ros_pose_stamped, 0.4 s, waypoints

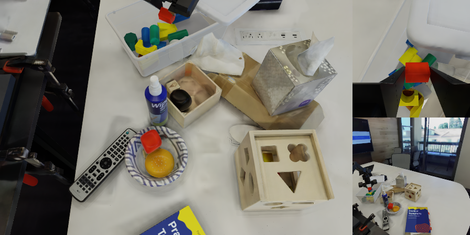R 411 329 112, 16 28 -95, 84 -54 -2, 37. Camera 395 -276 614, 3 45 -89, 100 -7 0
pose: {position: {x: 0.4107, y: 0.3290, z: 0.1119}, orientation: {x: -0.868, y: -0.470, z: -0.137, w: 0.086}}
gripper: {position: 0.0374}

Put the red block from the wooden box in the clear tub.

pose: {position: {x: 0.4062, y: 0.3377, z: 0.1064}, orientation: {x: -0.872, y: -0.459, z: -0.145, w: 0.093}}
gripper: {position: 0.0318}
